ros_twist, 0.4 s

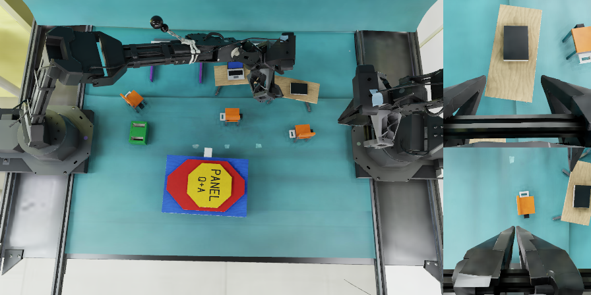R 11 -270 221, 0 48 -88, 100 0 0, 0. L 155 -158 102, -5 -68 -73, -100 5 3, 63. Camera -205 1 869, 22 0 -97, 2 -100 0

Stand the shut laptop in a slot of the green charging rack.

right_twist: {linear: {x: 0.000, y: -0.003, z: -0.004}, angular: {x: 0.00, y: 0.00, z: 0.02}}
right_gripper: {position: 0.000}
left_twist: {linear: {x: -0.001, y: -0.001, z: -0.001}, angular: {x: -0.01, y: 0.00, z: -0.02}}
left_gripper: {position: 0.062}
